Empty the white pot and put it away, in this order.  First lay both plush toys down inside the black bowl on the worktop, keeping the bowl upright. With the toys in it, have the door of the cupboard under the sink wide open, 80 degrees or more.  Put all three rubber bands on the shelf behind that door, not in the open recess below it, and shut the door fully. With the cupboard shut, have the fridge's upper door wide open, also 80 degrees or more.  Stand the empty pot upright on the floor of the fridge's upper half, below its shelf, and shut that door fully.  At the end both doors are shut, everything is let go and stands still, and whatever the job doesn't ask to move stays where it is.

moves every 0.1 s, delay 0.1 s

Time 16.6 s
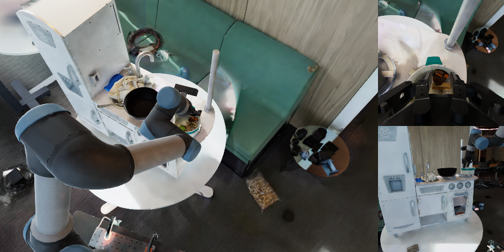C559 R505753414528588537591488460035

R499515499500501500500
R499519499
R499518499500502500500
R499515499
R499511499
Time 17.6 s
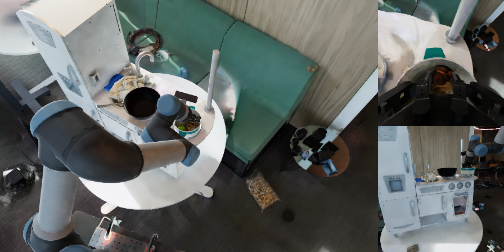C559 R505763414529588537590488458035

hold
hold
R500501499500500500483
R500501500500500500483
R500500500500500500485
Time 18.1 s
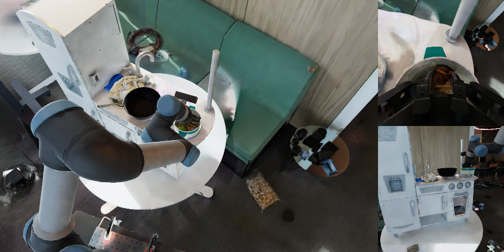C559 R504764414529588537590488458027

hold
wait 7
R500494500
R500488500
R500482500
R500481500
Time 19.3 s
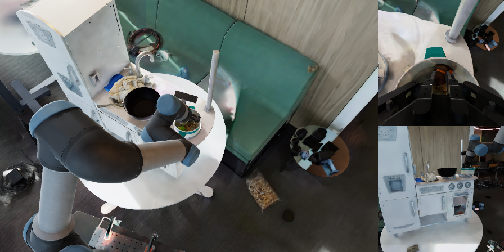C559 R504762413529588537590488458018

R501480501
R501480501
R501484501
R500485501
R501484501
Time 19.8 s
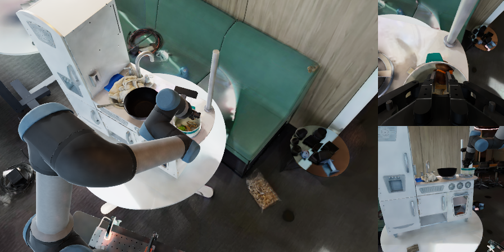C559 R504755413529589536590488458018

R501480501
R501480500
R501480501
R501480501
R501484501
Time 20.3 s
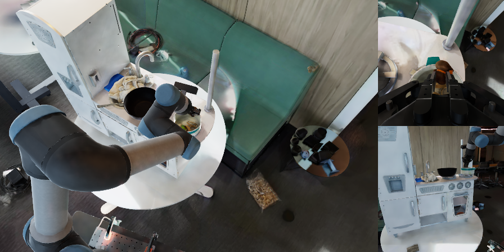C559 R504748413529589536590488458018

R500491500
R500496501
R500497501
R501497501
R501498500
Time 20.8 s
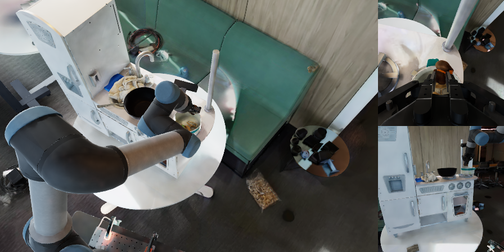C559 R504746414529588537590488458018

R500498500
hold
hold
hold
hold
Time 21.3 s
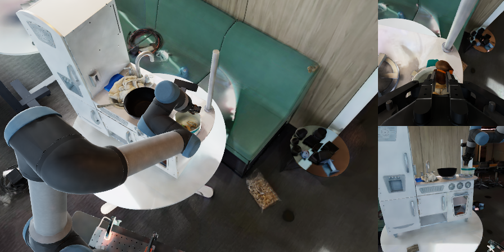C559 R504745414529588537590488458018

R487500507498497501500
R453500524495488503500
R409499541490478506500
R379498546488470507500
R378496538488471506500
R411496523491478504500
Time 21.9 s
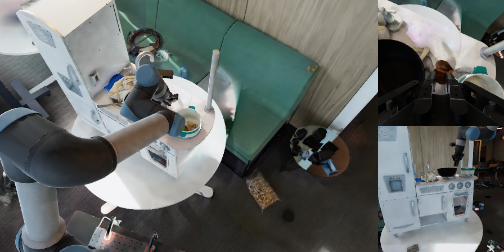C559 R473745426514594532598491485018

R456497510495490502500
R489500502499497500500
hold
hold
hold
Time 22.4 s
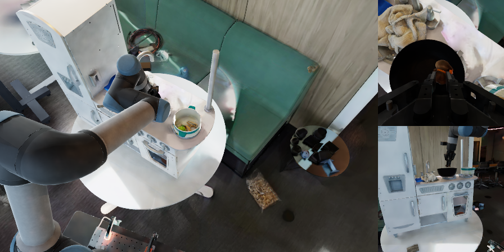C559 R456744430508596528600492499018

hold
R499507501
R499512501
R499518501
R499519500
R499520501
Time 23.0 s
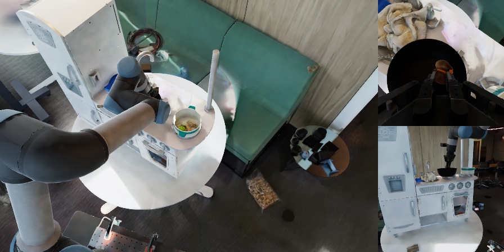C559 R456746430508596528600492499018

R499520500
R499520500
R499521500
R499521501
R498521500
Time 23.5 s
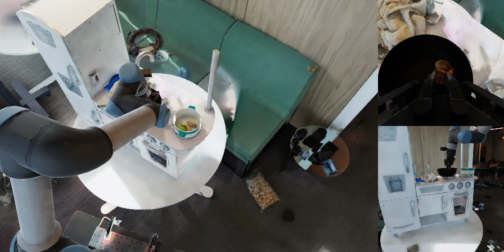C559 R456754431508596528600492499018

R498521500
R498521500
R499515500
R499509499
R500504498499500501517
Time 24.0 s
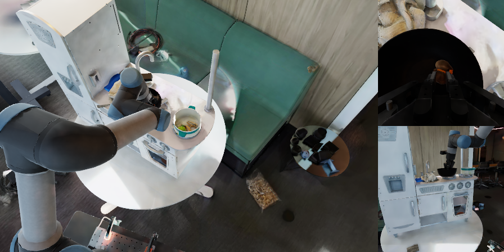C559 R455761432508596528600492500018

R500504498499500501517
R500503499499500501515
hold
hold
hold
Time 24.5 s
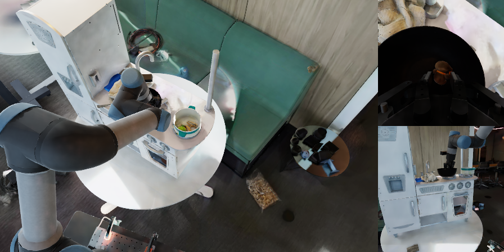C559 R455762431507596527600493500035

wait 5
R500494500
R500488500
R500482500
R500480501
R501479501
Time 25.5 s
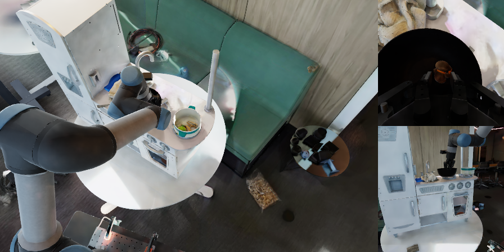C559 R455759431506596527600493500035

R501479501
R500479501
R500480501
R500479501501500499529
R500479501501500499529
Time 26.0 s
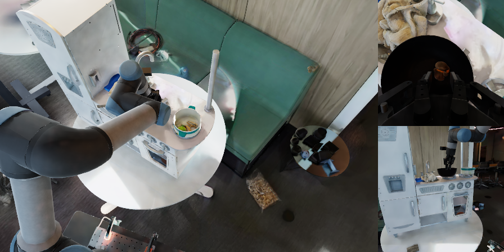C559 R455752431506596527600493500035

R500478501501500499528
R500478501501500500516
R500482501
R500488501
R500494500
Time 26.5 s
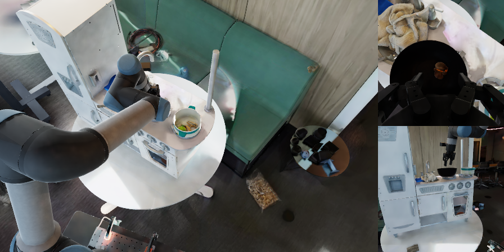C559 R455745431506596527600493500064

R500495500
R500495500
R500496500
R500498500
hold
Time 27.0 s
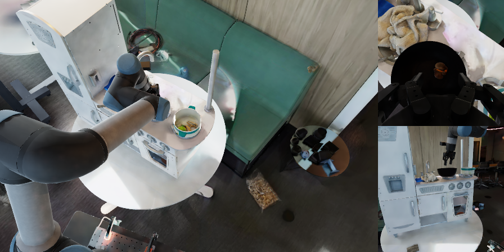C559 R455744431507596527600493500064

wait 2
R501500499
R504500497499498499500
R508501493498495498500
R513502489497491497500
R517503486496488497500
R520503483495485496500
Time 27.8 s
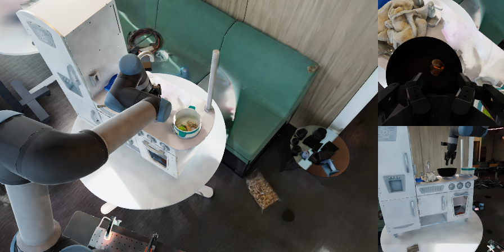C559 R458744429507596526599491507064

R523504479494483496500
R525504476494481496500
R526504473493480496500
R526504472493478496500
R527504470492477497500
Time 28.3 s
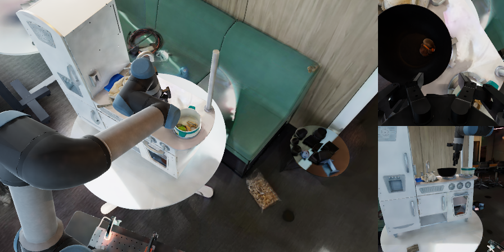C559 R468745420507598520594487531064

R527504469492476498500
R526504467492476498500
R524504467493476499500
R523504467493476499500
R522504468494477500500
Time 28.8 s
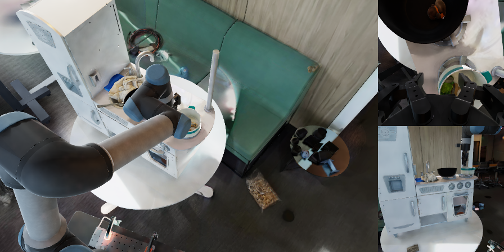C559 R481747405505599510573489567064

R519504469494478501500
R517503470495479502500
R515502473495481502500
R513502475496483501500
R510502479496485501500
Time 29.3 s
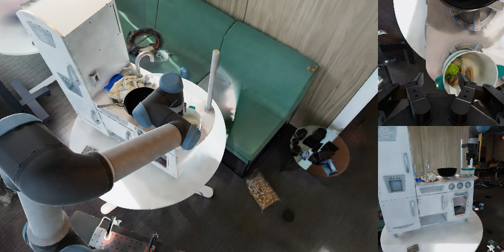C559 R489748393502600504548496588064

R508502482497488501500
R506502487498491502500
R503502491499495501500
R501501496499497501500
R500501498
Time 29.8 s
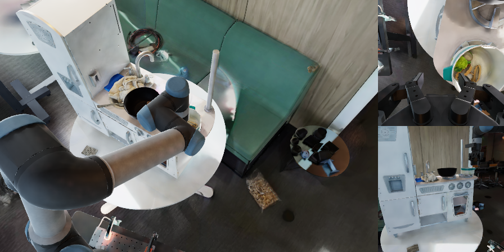C559 R492748387500600501534499594064

hold
R499502499
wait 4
R497501501500504500500
R494501503500509500500
R495501502500508500500
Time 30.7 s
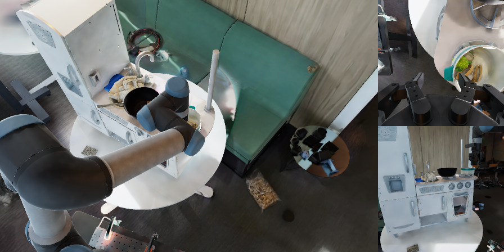C559 R492748386500600500535500594064

R497500501500504500500
R499506500
R500512501
R500517501
R500517501
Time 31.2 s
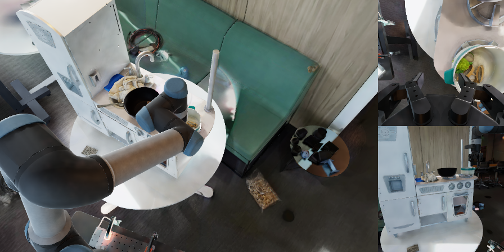C559 R491751387500600500540500592064

R499517501
R500518501
R500518501
R500519501
R499512501
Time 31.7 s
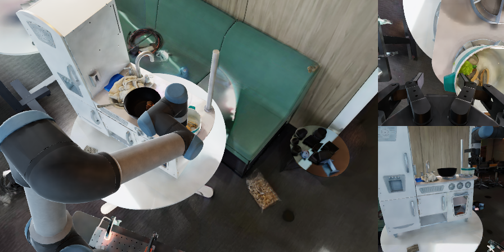C559 R491757387500600500540500592064

R499511499
R498510498
R499510499
R499505500
R501503503502495500500
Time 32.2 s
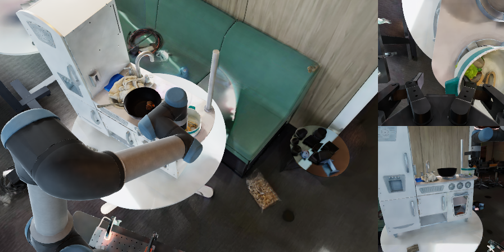C559 R491762387500600500540500592064

R503503505503491499500
R504503507504487498500
R504503507504487498500
R505504508505486499500
R506504508505487500500
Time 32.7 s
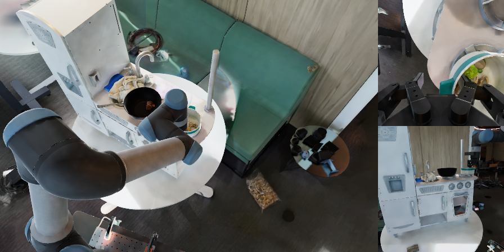C559 R492763389502600505525494597064

R506503508504487500500
R505503507504487499500
R506503508504486499500
R508503509505486500500
R508502509505487500500
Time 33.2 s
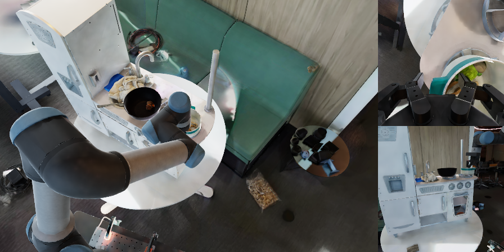C559 R495764393501599512504488599064

R508502509505487500500
R505501506503492500500
R503502503501496500500
R501495500
R501489498
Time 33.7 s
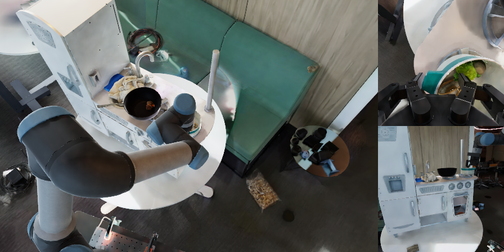C559 R497765395498598517491483598064

R501488498
R501486499
R501485501
R501480501
R502480501
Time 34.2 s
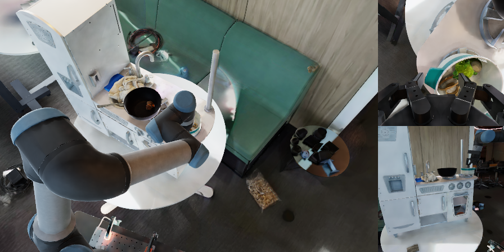C559 R497760394498599517491483598064

R501480501
R501480502
R501480502
R501480502
R501487501
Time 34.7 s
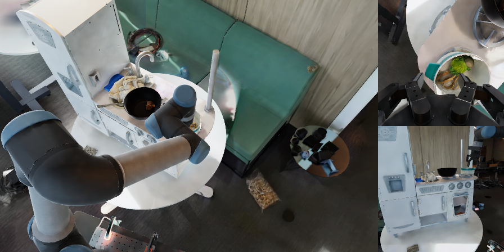C559 R497752394498599517491483598064

R501492501
R501497501
R501497501
R501497501
R501497501
R500498501
hold
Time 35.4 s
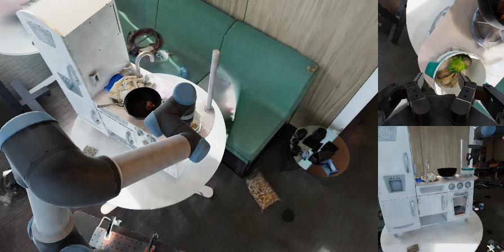C559 R497750394498599517491483598064

hold
hold
R499499505499506504471
R497499510497513508471
R496499513496518511473
R495501513496518511488
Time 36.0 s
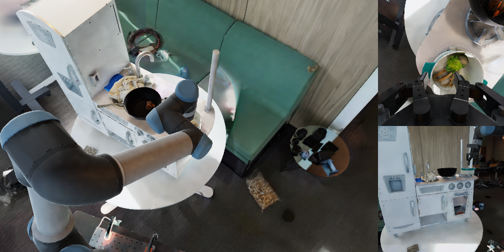C559 R497749397494599516501484599041

R496502513496517512500
R495503514496517512500
R495503514495517512500
R495503513495517511500
R496503513495517512500
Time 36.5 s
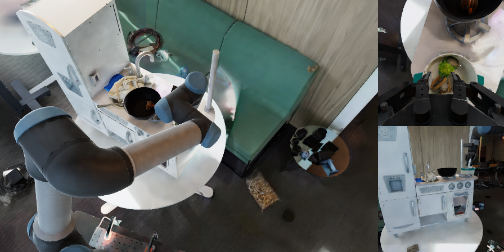C559 R495748403481597513529493595035

R496504513496518512500
R496504513496518512500
R495504513495518512500
R497510508496511508500
R499516503498505504500
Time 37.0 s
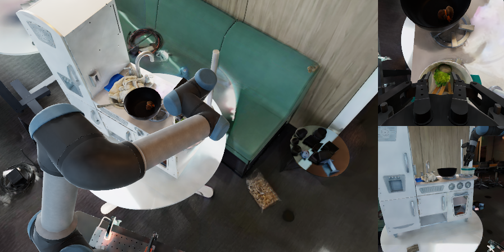C559 R493748409468594514553505584035

R500521499
R500522499
R499522499
R499522499
R499522499
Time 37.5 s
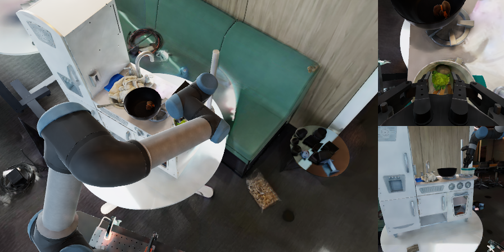C559 R493754409468593514555506583035

R499517499
R499516498
R498516498
R498519498
R498518499
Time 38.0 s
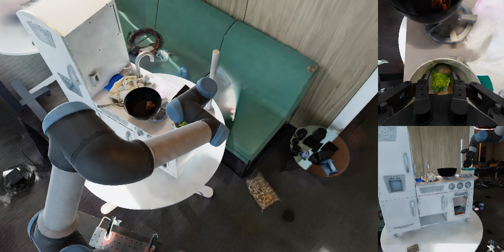C559 R493760409468593514555506583035

R499513499
R499509499
R498506498499500501493
R498506498499500501493
R498506498499500501493
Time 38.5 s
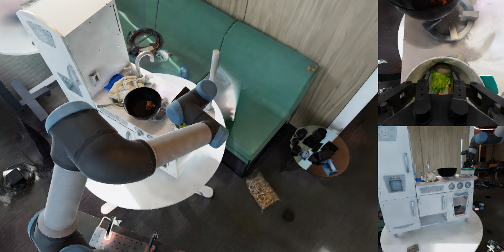C559 R493763409467593514555507583032

R499504499
R499503499
hold
hold
hold
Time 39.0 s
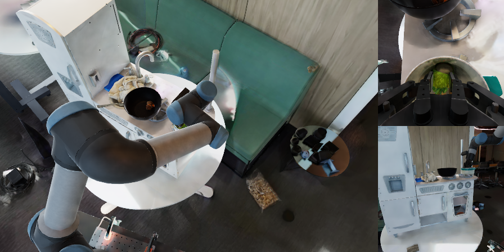C559 R493764409467593514555508583028

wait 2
R500494500
R500488500
R500483500
R501480501
R502479501
R502477502
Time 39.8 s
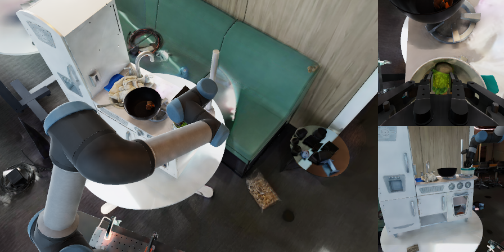C559 R492760409466593513555509583028

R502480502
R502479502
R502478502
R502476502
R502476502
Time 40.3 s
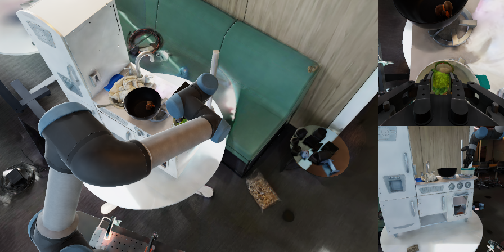C559 R492754409466593513555509583028

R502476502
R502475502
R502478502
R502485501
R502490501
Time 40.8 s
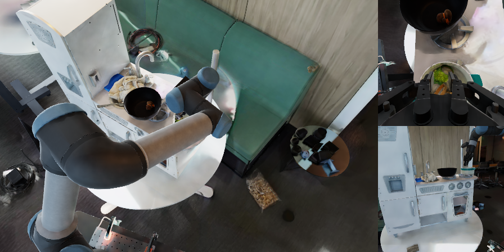C559 R492747409466593513555509583028

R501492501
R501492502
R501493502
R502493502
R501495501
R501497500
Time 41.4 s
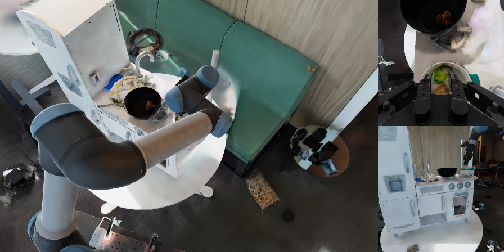C559 R493745409466593513555508583028

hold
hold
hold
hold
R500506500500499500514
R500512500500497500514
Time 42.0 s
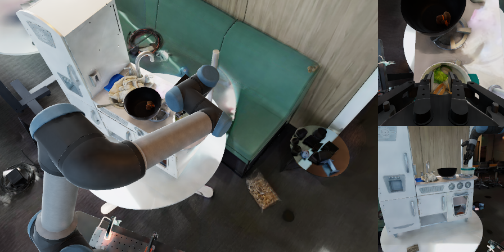C559 R493745409467593513555508583028

R500518499499496501513
R500518499499496501500
R499519499
R499520500
R499521500
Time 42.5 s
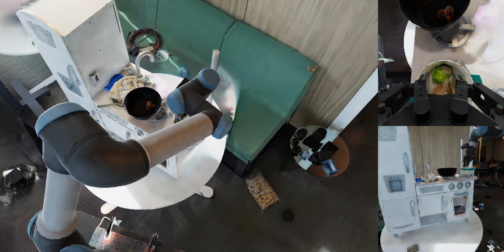C559 R493750409466593512552508585042

R499521500
R499519499
R498518499
R499516499
R499516500
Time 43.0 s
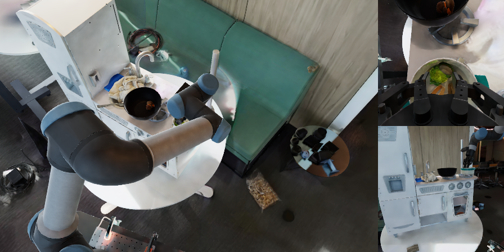C559 R493756409466593512552508585042

R499512499
R498512499
R498511499
R499513500
R499510499
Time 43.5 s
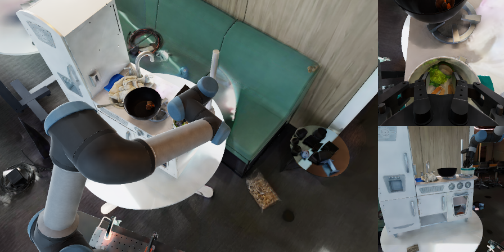C559 R493760409466593512552508585042

R499510499
R498509499
R499510500
R499510499
R499509499
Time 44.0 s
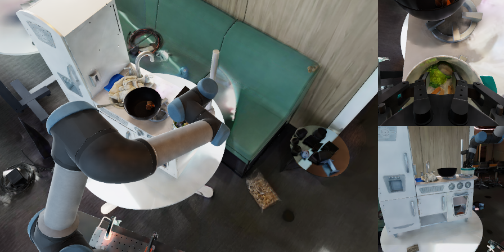C559 R493762409466593512552508585042

R499507499
R499506499
R499506499499500501493
R499505499499500500493
R499505499500500500493
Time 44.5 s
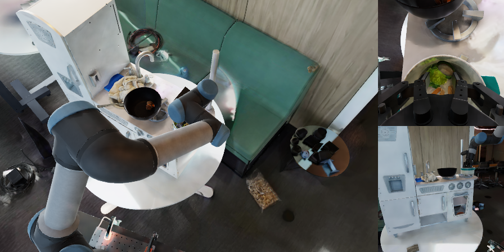C559 R493763409466593512551508585038

R499504499
R499503499500500501492
R499502499499500501492
R499502499499500501493
R499503500
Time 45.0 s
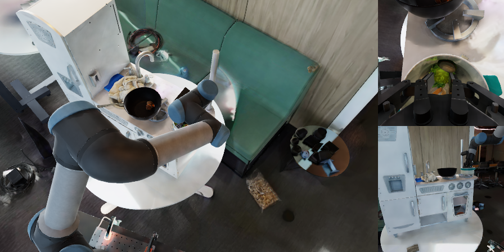C559 R493764409466593512551508585027

R499503500
R499503500
R499503499
R499503499
R499503500
R499503500
R499503499
R499503499
R499497499
R499490499
R499491499
R500495500
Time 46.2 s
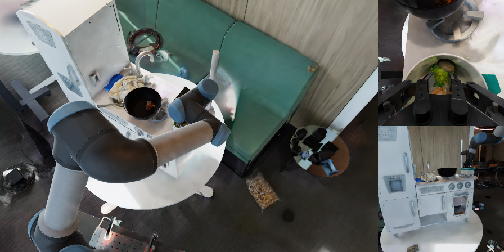C559 R493762409465593511551509585027

hold
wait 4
R501493500
R502487499
R502484499
R502484499
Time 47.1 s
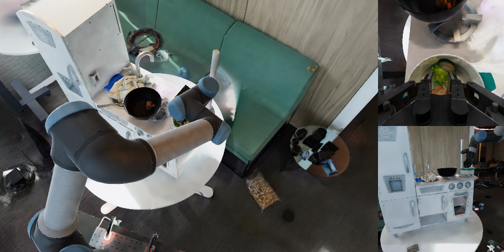C559 R493759409465593511551509585027

R501483500
R501481500
R501481500
R501482500
R501482500
